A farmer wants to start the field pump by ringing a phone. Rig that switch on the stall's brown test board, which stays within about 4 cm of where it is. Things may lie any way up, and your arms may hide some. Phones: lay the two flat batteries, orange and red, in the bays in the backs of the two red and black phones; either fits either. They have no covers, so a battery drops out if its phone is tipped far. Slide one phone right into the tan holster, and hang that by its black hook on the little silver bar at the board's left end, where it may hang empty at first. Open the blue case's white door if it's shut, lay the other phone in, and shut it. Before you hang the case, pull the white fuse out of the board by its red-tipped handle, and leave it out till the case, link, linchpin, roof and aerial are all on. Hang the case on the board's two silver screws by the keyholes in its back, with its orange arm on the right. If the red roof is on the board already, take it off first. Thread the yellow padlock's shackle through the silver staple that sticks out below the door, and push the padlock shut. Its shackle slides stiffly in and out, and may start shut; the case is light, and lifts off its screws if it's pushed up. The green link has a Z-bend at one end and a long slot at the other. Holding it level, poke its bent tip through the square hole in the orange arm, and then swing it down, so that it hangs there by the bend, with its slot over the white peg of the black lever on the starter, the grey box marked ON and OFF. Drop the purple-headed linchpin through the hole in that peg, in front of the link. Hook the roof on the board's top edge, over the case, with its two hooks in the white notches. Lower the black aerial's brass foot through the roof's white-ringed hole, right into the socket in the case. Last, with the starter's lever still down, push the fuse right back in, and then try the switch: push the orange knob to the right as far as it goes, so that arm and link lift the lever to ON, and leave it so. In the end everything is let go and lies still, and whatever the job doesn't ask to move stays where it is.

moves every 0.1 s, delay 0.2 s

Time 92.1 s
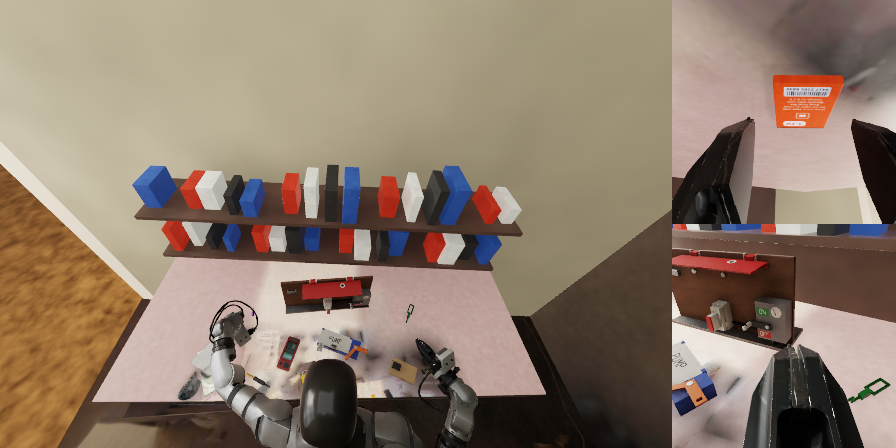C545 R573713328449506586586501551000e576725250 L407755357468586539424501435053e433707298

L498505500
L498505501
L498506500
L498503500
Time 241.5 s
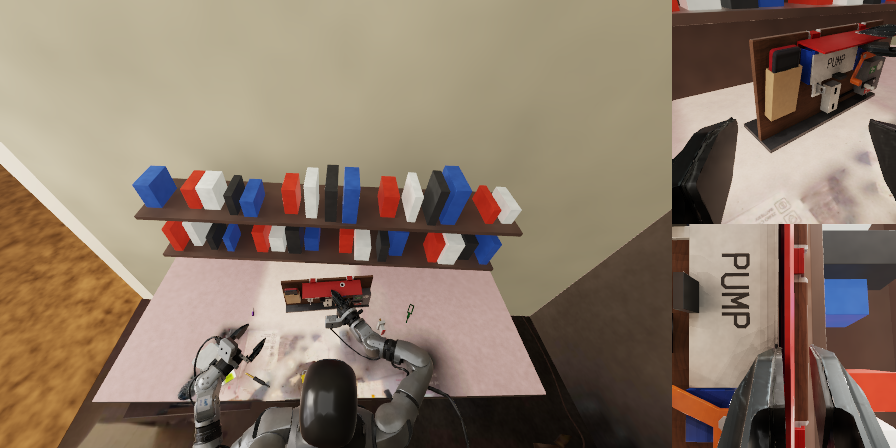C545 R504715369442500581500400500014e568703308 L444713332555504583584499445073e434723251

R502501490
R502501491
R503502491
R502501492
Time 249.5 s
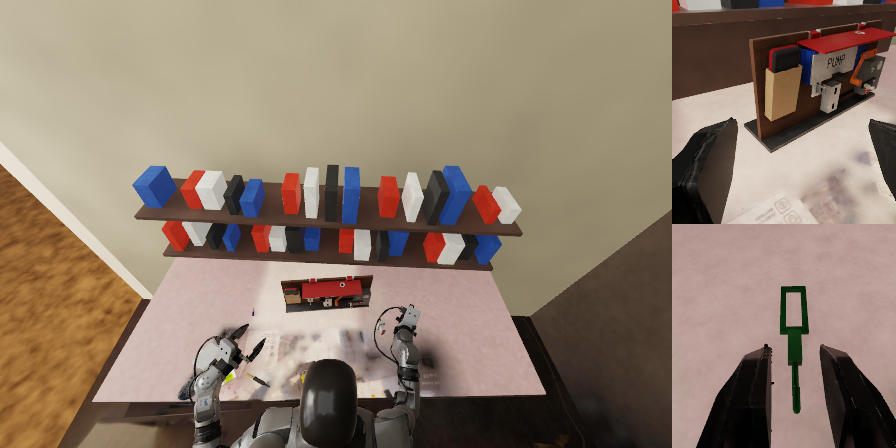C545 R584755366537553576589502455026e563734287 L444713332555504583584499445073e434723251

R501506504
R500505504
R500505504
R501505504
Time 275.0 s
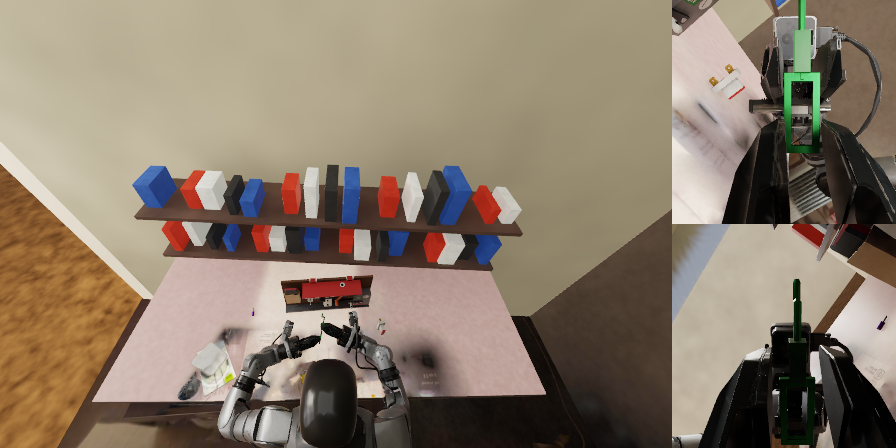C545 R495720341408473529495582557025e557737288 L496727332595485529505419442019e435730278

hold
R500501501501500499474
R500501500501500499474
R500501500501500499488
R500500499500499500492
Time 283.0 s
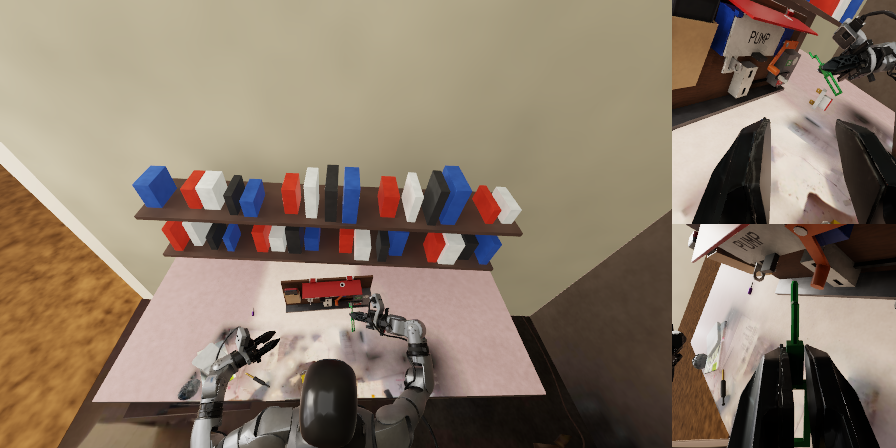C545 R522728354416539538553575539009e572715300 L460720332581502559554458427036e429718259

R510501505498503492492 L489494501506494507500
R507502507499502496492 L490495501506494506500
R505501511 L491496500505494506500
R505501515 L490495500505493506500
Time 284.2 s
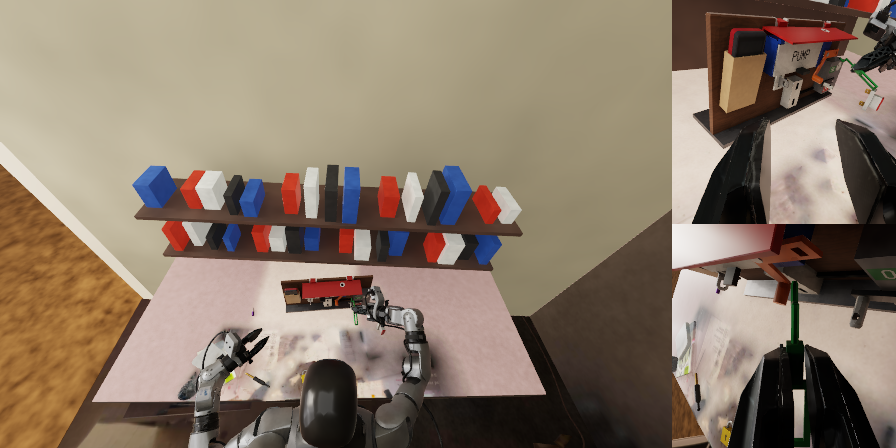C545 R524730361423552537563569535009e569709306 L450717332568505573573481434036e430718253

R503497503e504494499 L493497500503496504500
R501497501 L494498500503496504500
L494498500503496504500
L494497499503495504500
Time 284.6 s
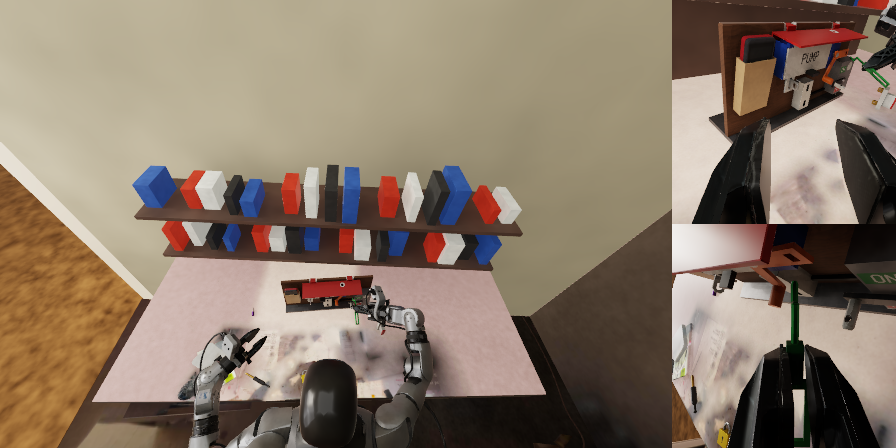C545 R525730361424552538564568535009e570708305 L449716332564505576576487437036e431719252

L494497499503495504500
L494497499503495504500
L494497500503496504500
L493497500504496504500
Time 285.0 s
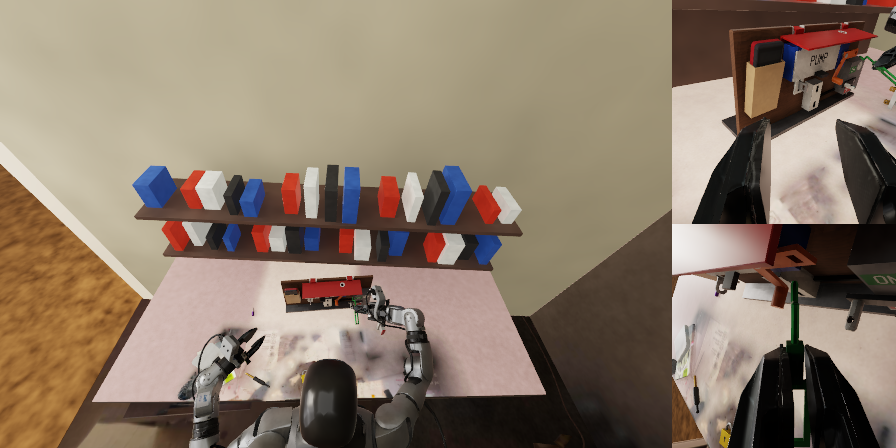C545 R525729361423551538564569535009e570708305 L447715332560505580580493440036e432719251

L493497500504495504500
L493498499503495504500
L496498499502497503500
L497499500
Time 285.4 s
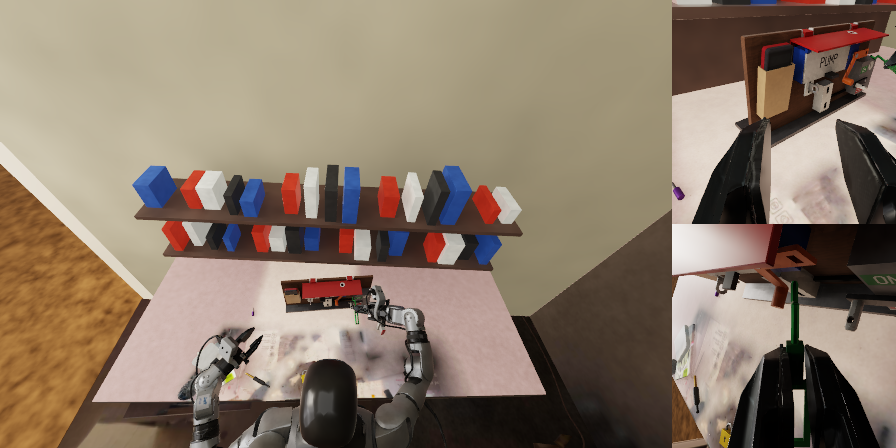C545 R525729361423551538564569535009e570707305 L445714332557504582582497443036e432720250

L498499500
L498500500
L498500499
hold
hold
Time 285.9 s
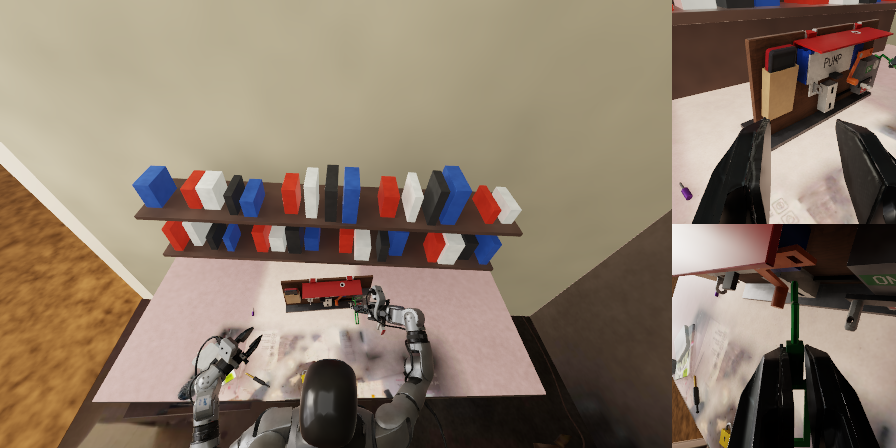C545 R525729361423551538564569535009e570707305 L445713332556504583583499444036e432720250

hold
hold
R499500502
R499499504
R499500506
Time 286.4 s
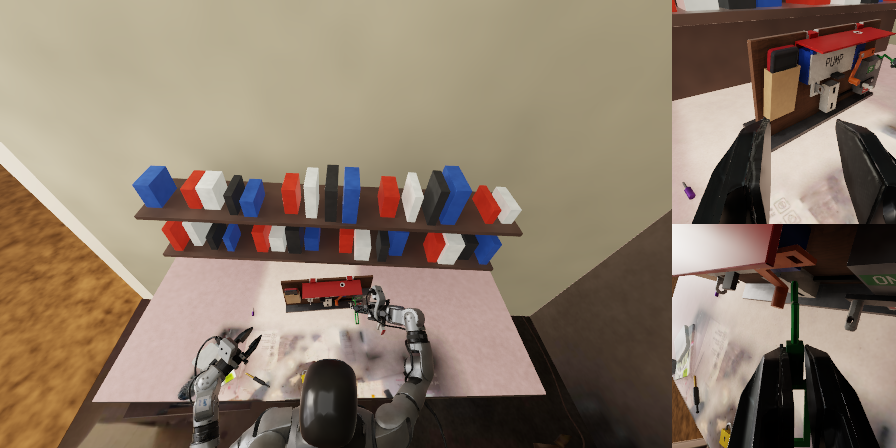C545 R525729361423551538564569535009e570707305 L445713332556504583583500444036e433720249

R499502505
R499504502
R499504500
R499503500
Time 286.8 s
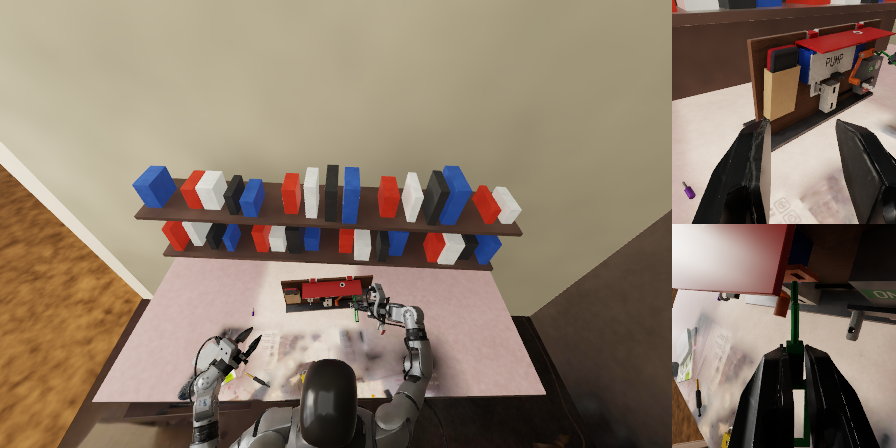C545 R525728363423551539563569535009e569706306 L445713332556504583583500444036e433720249

R499503500
R499503500
R500502500
hold
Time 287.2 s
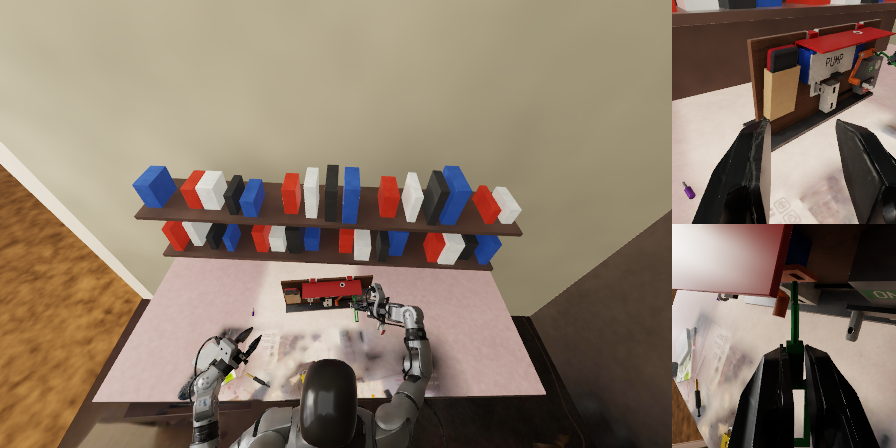C545 R525729363423551539563569535009e569706307 L445713332556504583583500444036e433720249

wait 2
R499500501
R499499503
R499498505
R500498505
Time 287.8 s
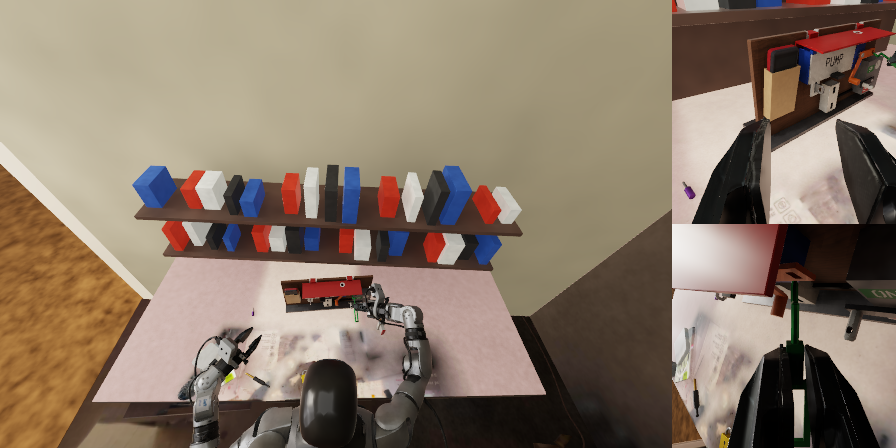C545 R524729363423551538564569535009e569706307 L445713332556504583583500444036e433720249

R500500504
R500500502
hold
hold
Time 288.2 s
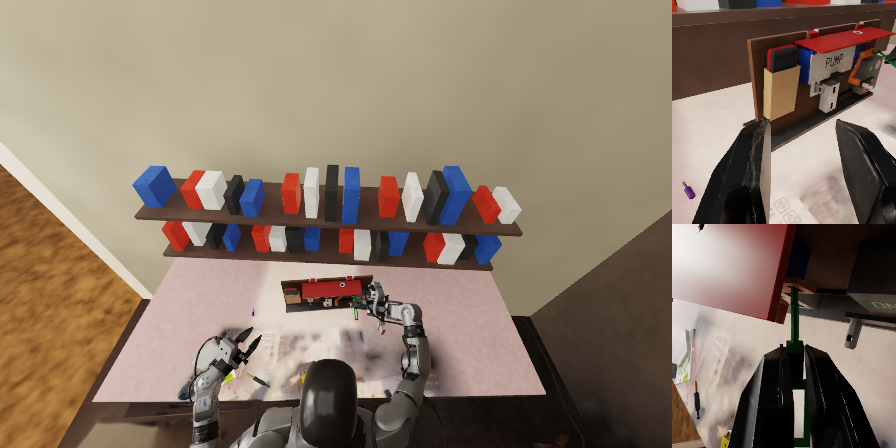C545 R524728365423551538564569535009e568704308 L445713332556504583583500444036e433720249

hold
R499499502
R499499504
R499500504502502497492
R500502503504504493492
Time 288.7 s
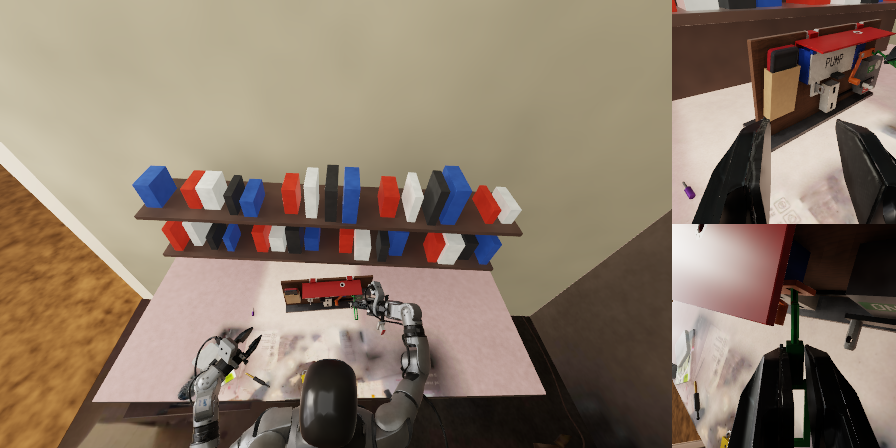C545 R524728366423551539564569535009e567705308 L445713332556504583583500444036e433720249

R499501501507505491492
R499501500508505490492
R499500500508506490492
R499500500508506490492
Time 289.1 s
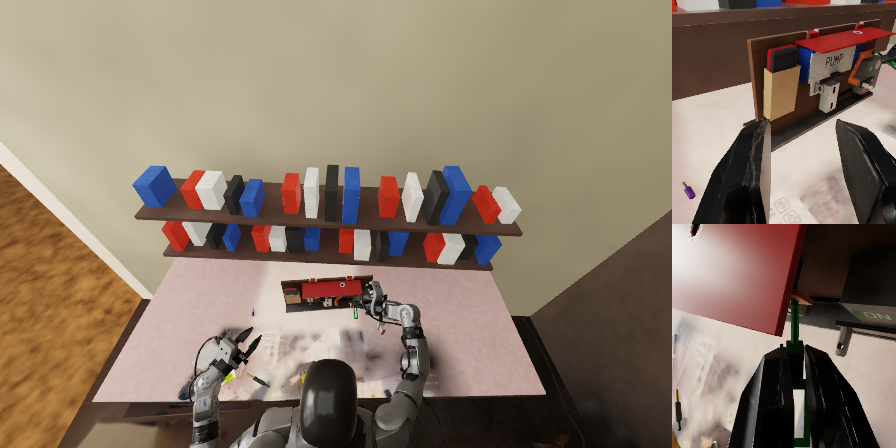C545 R524729366430556544571561535009e567706308 L445713332556504583583500444036e433720249

R499499501508506491492
R499500501508506491492
R499500501507507491492
R499500500507507491492
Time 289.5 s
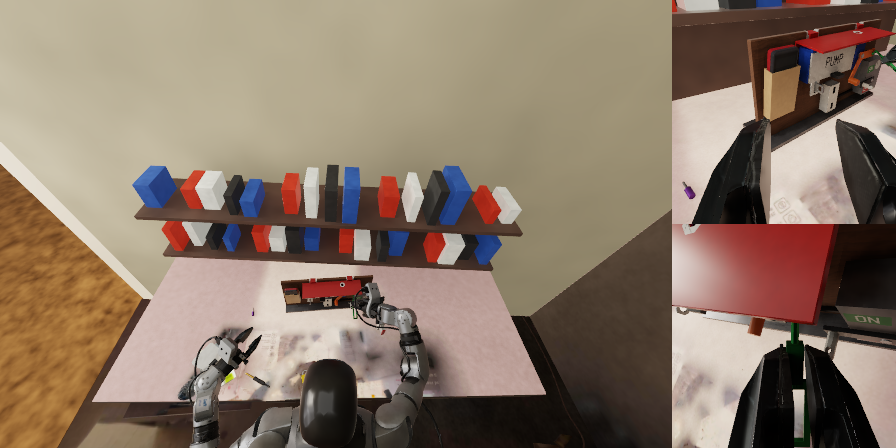C545 R524729367443560555582545535009e568711306 L445713332556504583583500444036e433720249

R499500500507507491492e490517498
R499501500508507491492e488518498
R500501500508507491492
R500500500508507490492
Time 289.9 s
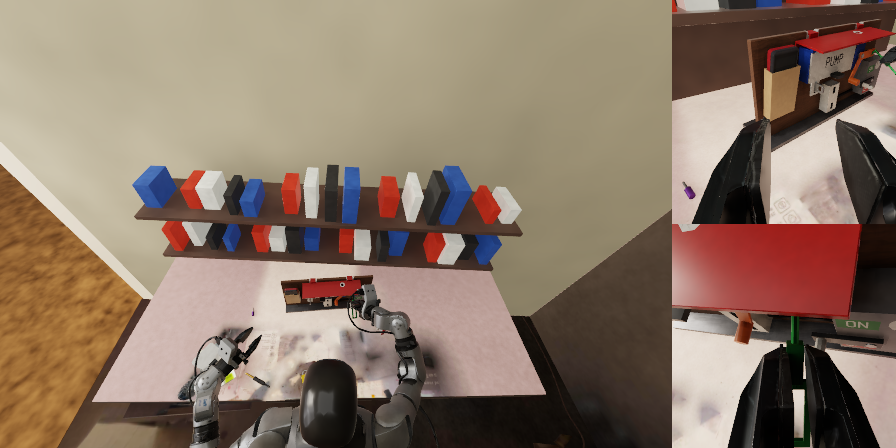C545 R524729367454561564589534531009e566714305 L445713332556504583583500444036e433720249

R500500500509507491492
R499501501510507492492
R499502501510507492492
R499502501511507493492
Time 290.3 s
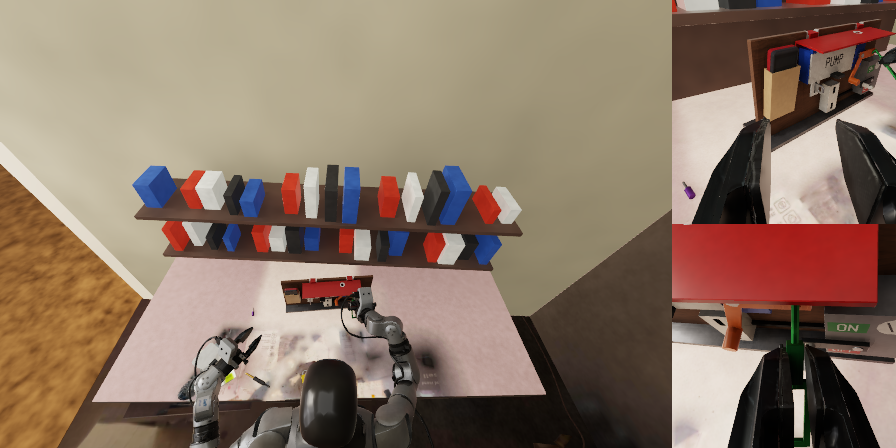C545 R524729368467560573594521525009e563719305 L445713332556504583583500444036e433720249

R498502501511506494492
R498502501512506495492
R498502502513505495492
R498502502514505496492
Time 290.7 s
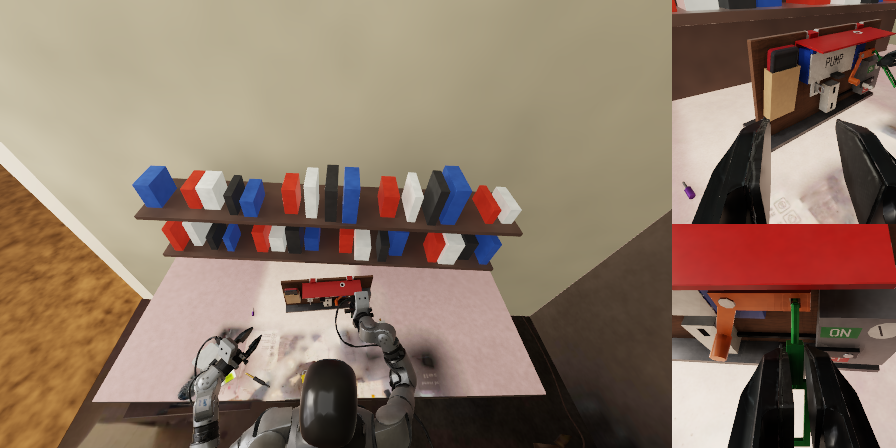C545 R524730368478552582598510519009e561723302 L445713332556504583583500444036e433720249

R498502502514504497492
R498503502514504498492
R498503502515504499492
R499503502515504499492
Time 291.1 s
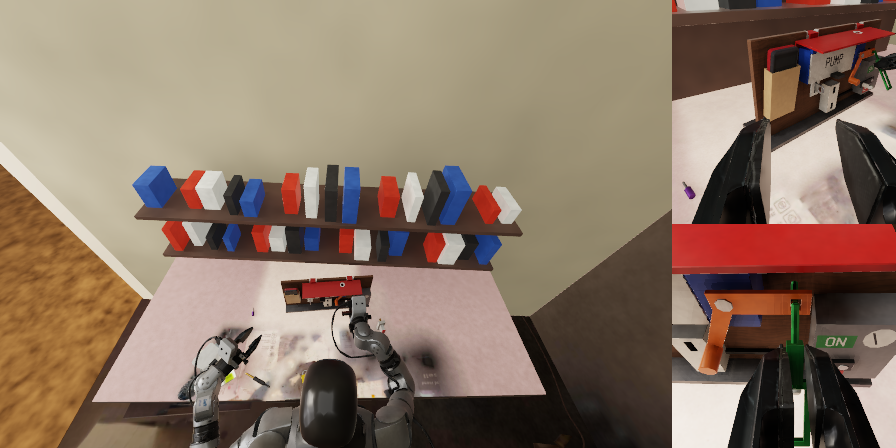C545 R524731370487538592599503513009e560728299 L445713332556504583583500444036e433720249

R499502500510502499492
R499501499504501499492
R499501498
R499501498
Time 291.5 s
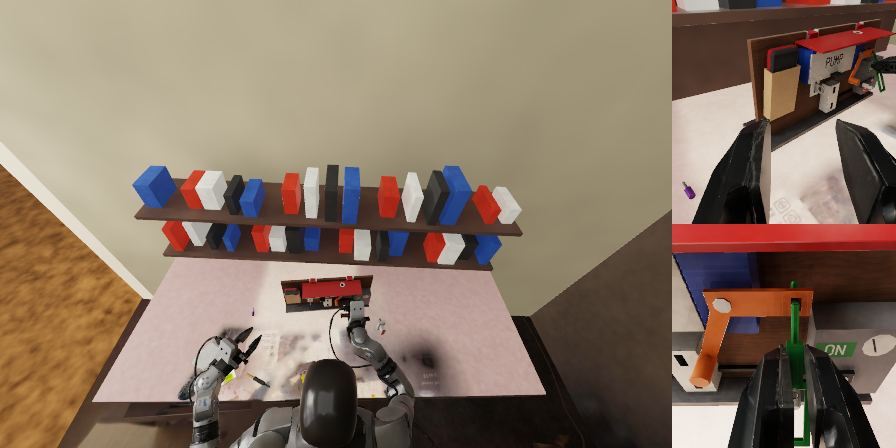C545 R524731370490526596600501510009e560730296 L445713332556504583583500444036e433720249

R499501498
R499501498
R499501499
R499501499
R499502499
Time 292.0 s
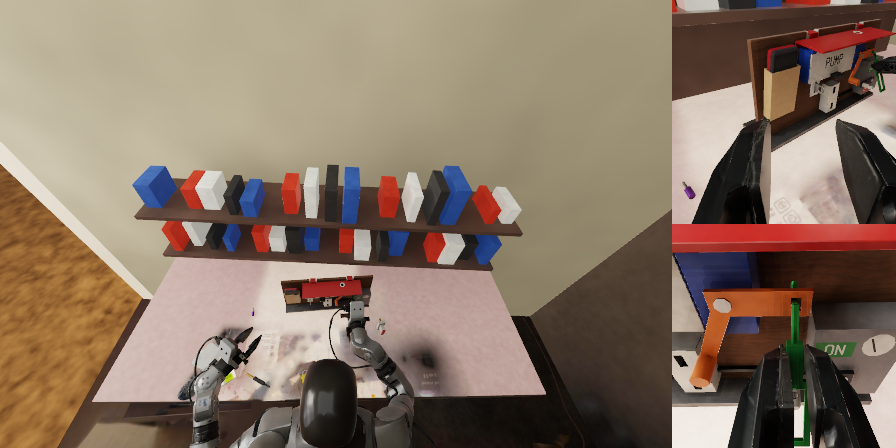C545 R524731370491526596600501509009e559731295 L445713332556504583583500444036e433720249

R499502499
hold
hold
hold
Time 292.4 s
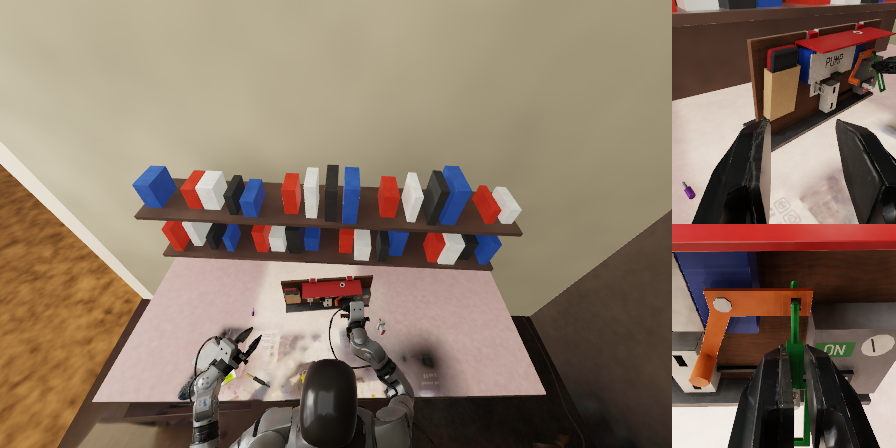C545 R524731370491526596600500509009e559731295 L445713332556504583583500444036e433720249

R500502501505499501492
R500503503510499502492
R500503505513500502492
R500503505513500501492
R501502505514501501492
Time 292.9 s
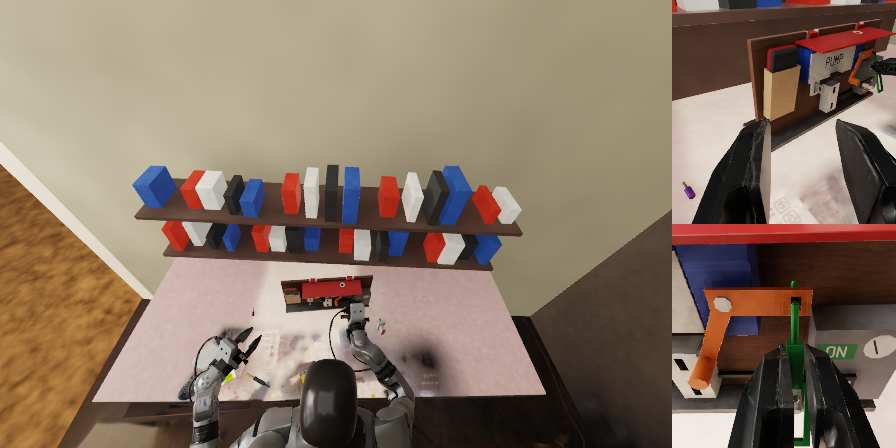C545 R524732371490518598599502510009e559732293 L445713332556504583583500444036e433720249

R501502504514500501492
R502501504514501500492
R501501504514501500492
R502502504514501501492
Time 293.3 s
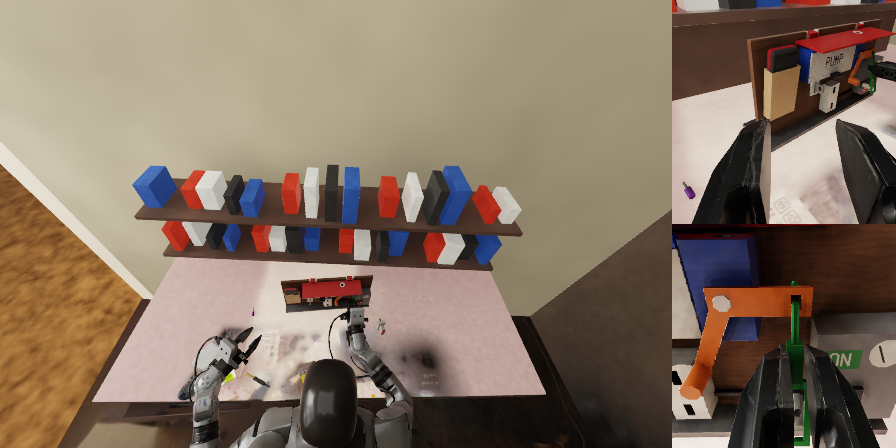C545 R523732372490501599599502510009e558735290 L445713332556504583583500444036e433720249

R502501503514501501492
R502501502509501500492
R502501501504501499492
hold
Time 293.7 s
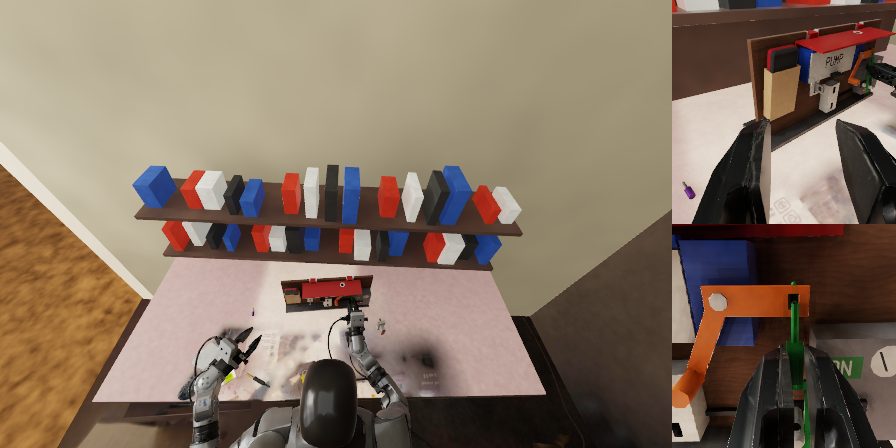C545 R524732373491485598599502510009e555736289 L445713332556504583583500444036e433720249

hold
hold
R501501500500500499516
R501501501500500499516
R500500500500500500512
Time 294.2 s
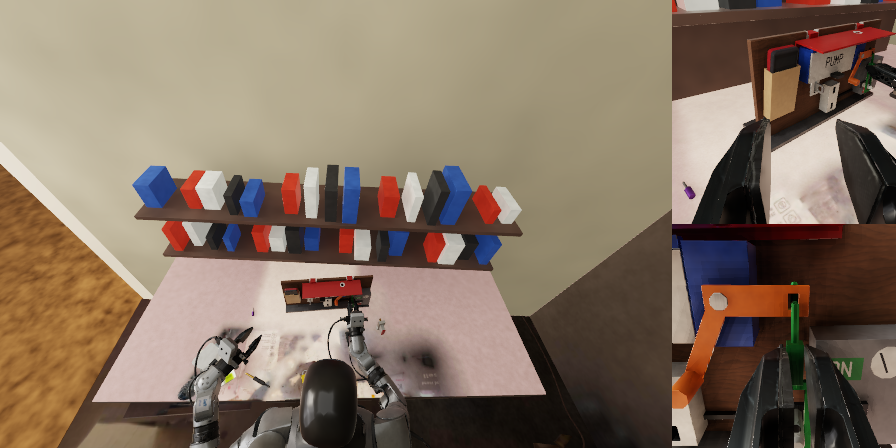C545 R523733374490483598599501510012e554737289 L445713332556504583583500444036e433720249

R501498501
R501497500
R501497500
R500497500
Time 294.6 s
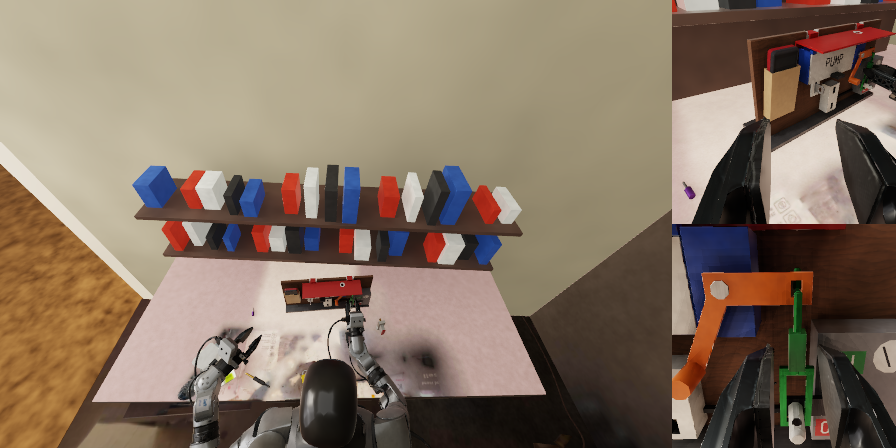C545 R523733373490484598599501510024e554737289 L445713332556504583583500444036e433720249

R501498500
R501498500
R502498493497500500500
R503498486493500499500
R502500483491500499500
R498502489493499499500
R498502491494500499500
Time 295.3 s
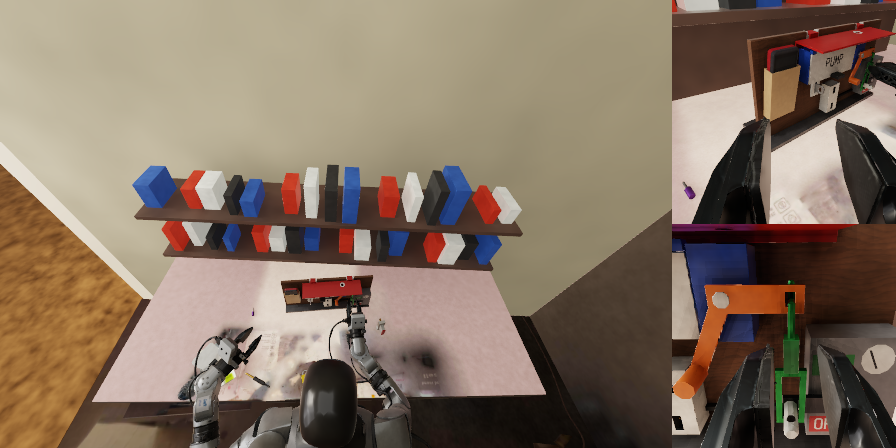C545 R524732370490488599599501510024e557737287 L445713332556504583583500444036e433720249

R500503491495500499500
R501503491495500499500
R501503492495500500500
R501503493495500500500
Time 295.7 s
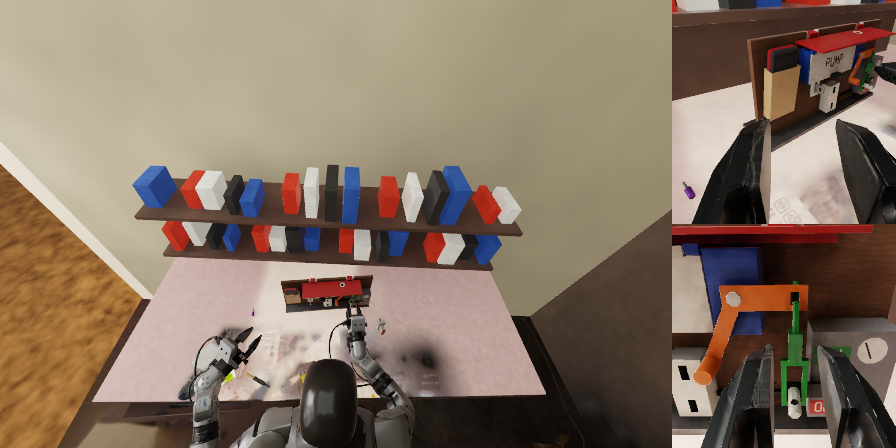C545 R524731367490493599599500510024e559736285 L445713332556504583583500444036e433720249

R501504493495500499500
R502504494496500499500
R502504494496500499500
R501504496497500500500
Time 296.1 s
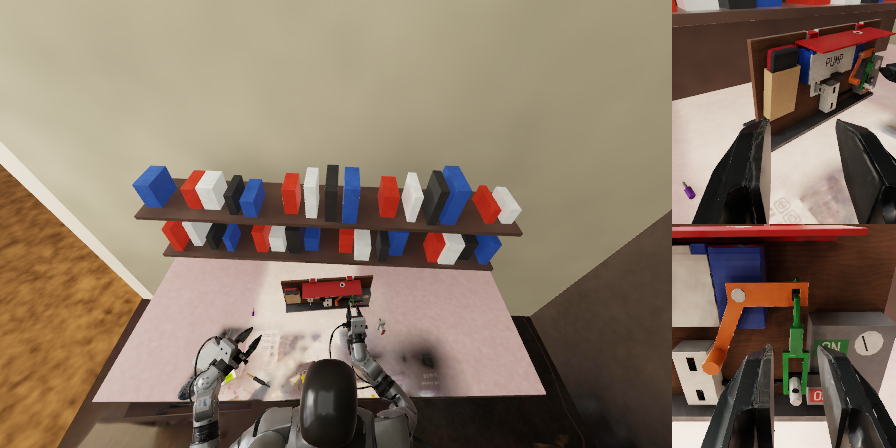C545 R524731365489497599599501511024e561736285 L445713332556504583583500444036e433720249

R501503498
R502504499
R502504499
R502504500
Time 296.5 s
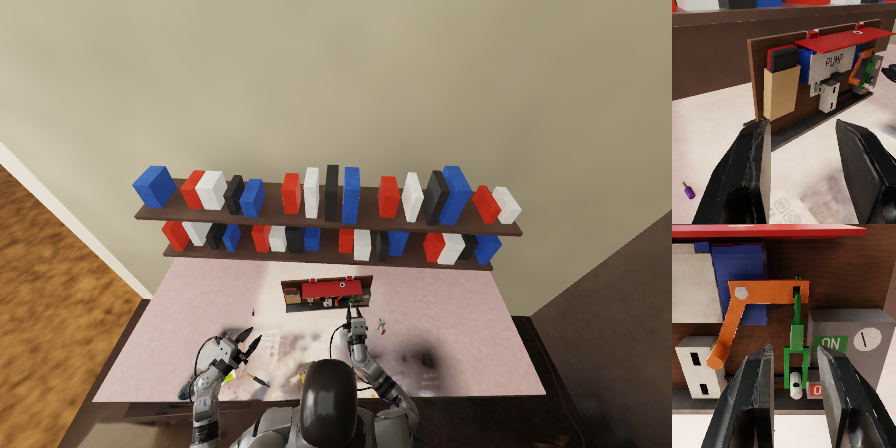C545 R524731364489498599599501511024e561736284 L445713332556504583583500444036e433720249

R502503500
R502503500
R501503500
hold
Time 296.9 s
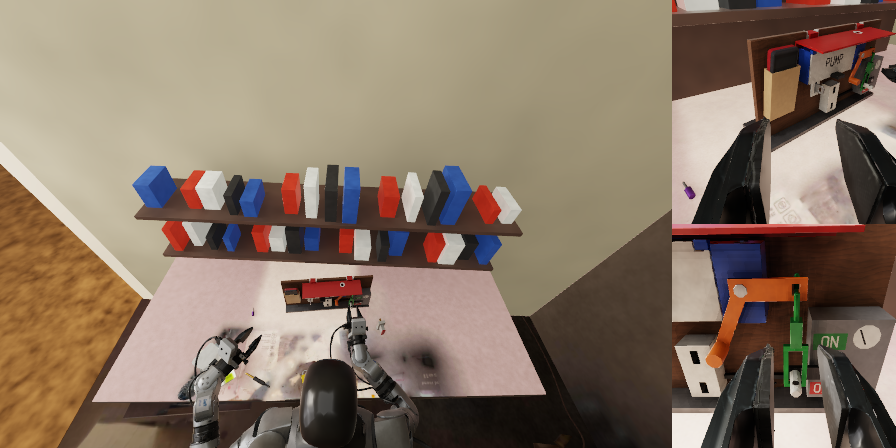C545 R524732364489499599599501511024e561736284 L445713332556504583583500444036e433720249

hold
hold
R505499497499499500500 L497504504498498500487
R510498495500497500500 L494508508497497500487
R513496492500495501500 L492512511495496500493
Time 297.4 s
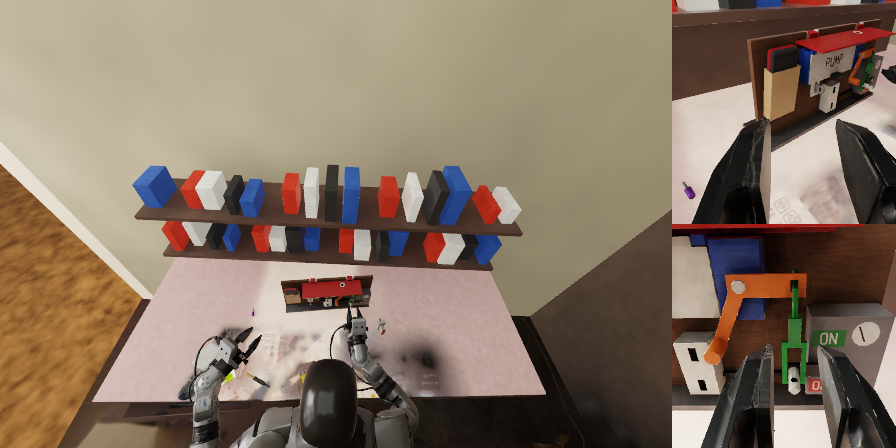C545 R525732363489500599599501511024e563736283 L444713332555504583583500445030e432720250

R512493492501495502500 L492513512494496501500
R512491492502495502500 L492513512494496501500
R512492493502495502500 L492513512494496501500
R513492493502495502500 L491513512495496501500
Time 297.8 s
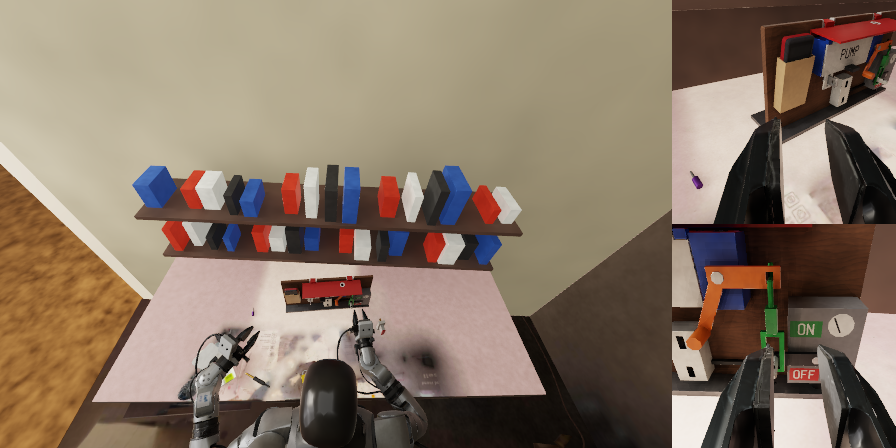C545 R530732360485501599599500515024e568734279 L442717336551509585586497449024e431719252

R508493495501496502500 L493510509496497501500
R508492494501496502500 L494509508496497501500
R509492493501496501500 L494510509495497501500
R513492491501495501500 L493510511495496501500
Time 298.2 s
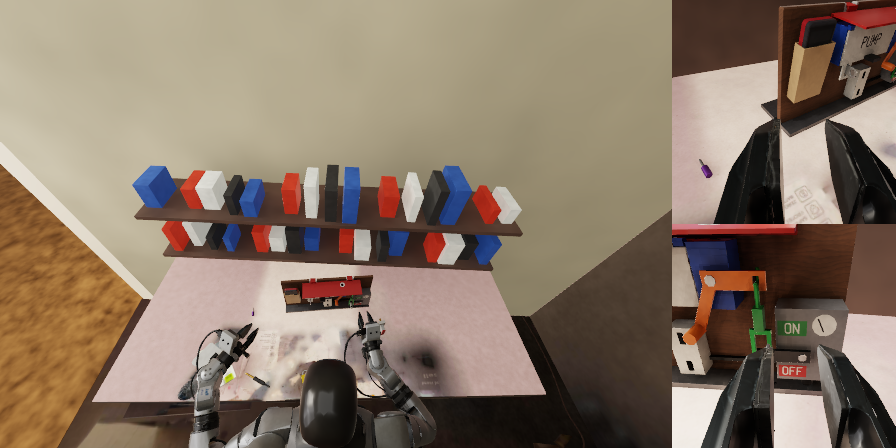C545 R534731358480501598598501520024e572732276 L440720339548513587588496452024e430719254

R512491491502495501500 L492511511495496501500
R512491491502495501500 L493512511494496502500
R512490492502495501500 L493512511494496502500
R513490492502496501500 L492511511494496502500
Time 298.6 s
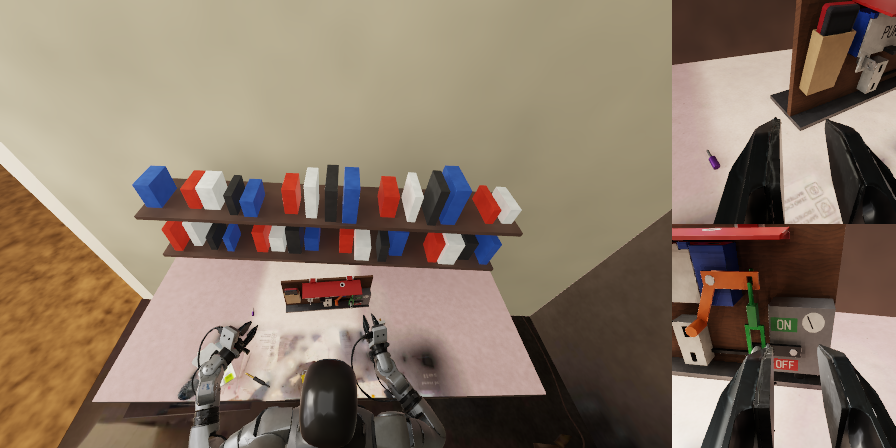C545 R538730355474501597597501526024e577728271 L438723343544519588590494456024e429718257

R510492494501497501500 L494508508496497501500
R509492494501497501500 L495508508496497501500
R511492492501497500500 L495508509496497501500
R513492491501496500500 L494508510495497502500
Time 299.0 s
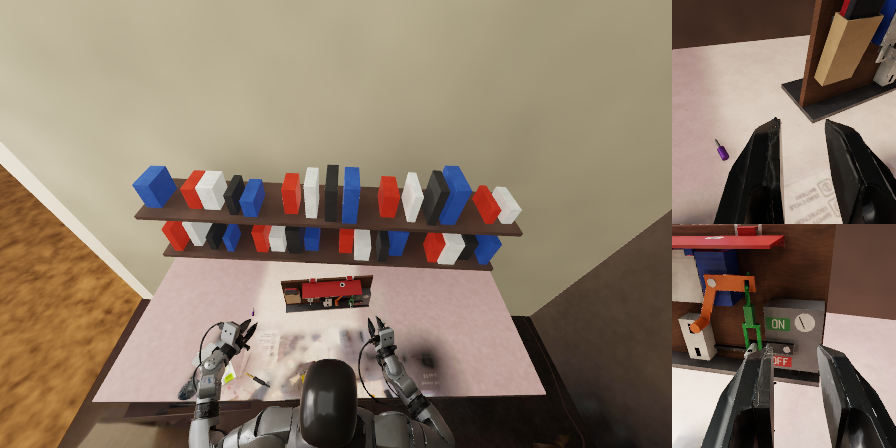C545 R542728352469501595595501531024e580724267 L436727346540524588591493460024e428718260

R513490491501496500500 L494509510495497502500
R513490491501496501500 L494509510495496502500
R513490491501496501500 L494509510494496502500
R514490491501496500500 L494508510494496502500
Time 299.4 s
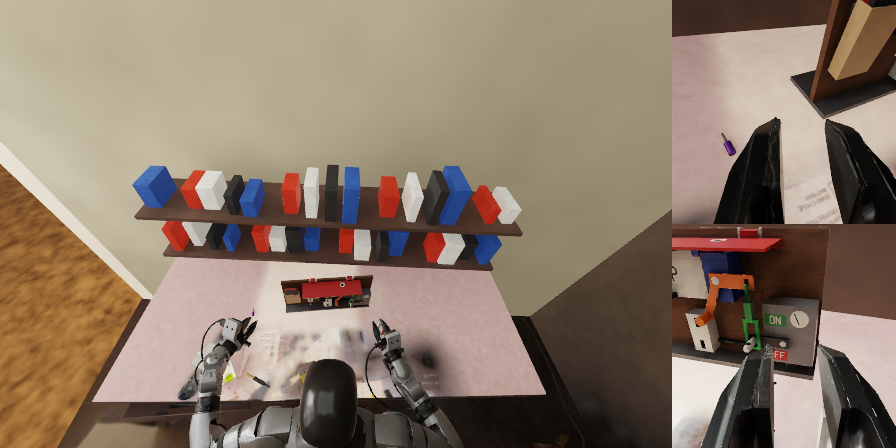C545 R545727348465502594594500535024e582720264 L435729349537529588593492463024e427717263

R511492494 L495505507496498501500
R511492495501498500500 L496505506496498501500
R513493494 L496505507496497501500
R516493492500498500500 L496505508495497502500
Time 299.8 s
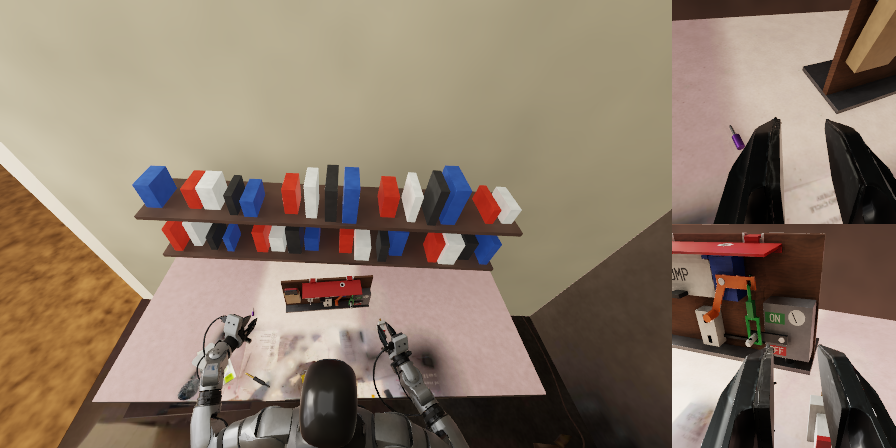C545 R549725345461502592592500539024e584715260 L433732352534535587594492467024e427716266

R516492492501498500500 L496505508495497501500
R516491493501498500500 L495505508495496502500
R517491493501498500500 L495506508495496501500
R517491493500498500500 L495506508495496502500
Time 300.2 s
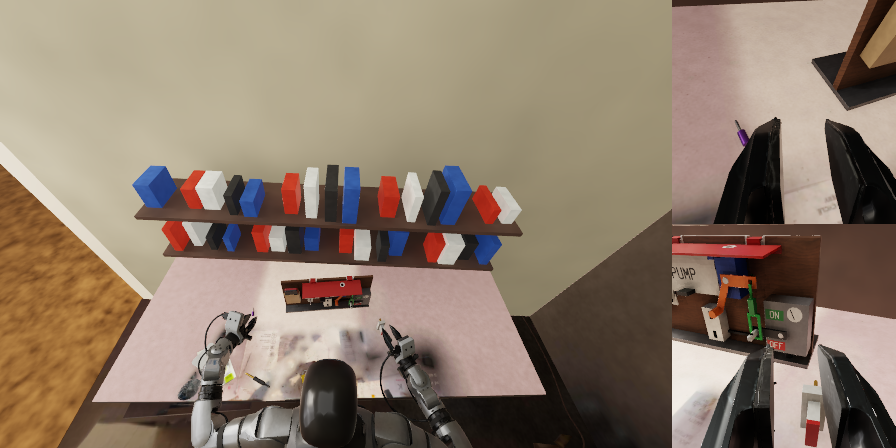C545 R553724341457503590590501543024e585711256 L432734355529541586595491472024e426715270

R513492495 L496503506496498501500
R513492496501499500500 L497503504496498501500
R514492495 L496502505496497501500
R518492494500500500500 L497502506496496502500
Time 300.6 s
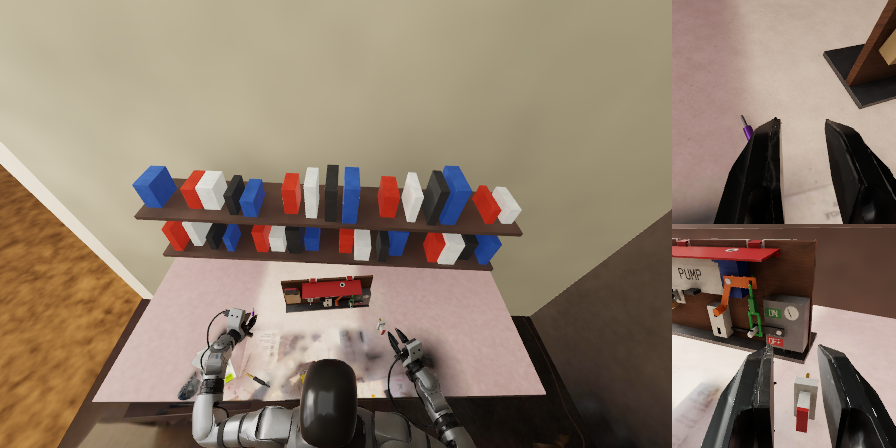C545 R556722338454503589589502546024e586707253 L431736357527545585596491475024e426714272

R518491493500499500500 L496502506495496502500
R518490494 L496503505495497502500
R518490494 L495503505495497502500
R518490494501500499500 L495503505495496501500
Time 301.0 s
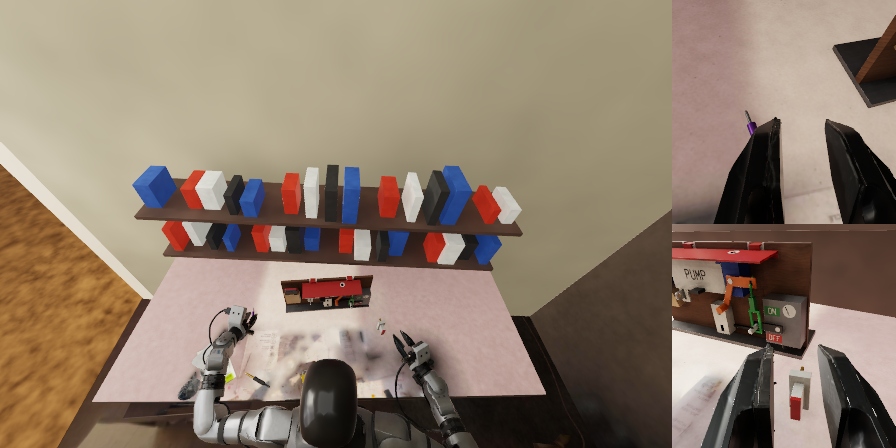C545 R561720335452504588588503548024e586704250 L431738358522551583597491479024e426713275

R514492496 L496501504496497501500
R514492496 L497501503496497501500
R515491495501500499500 L496501503496497502500
R517491494 L496500504496496502500
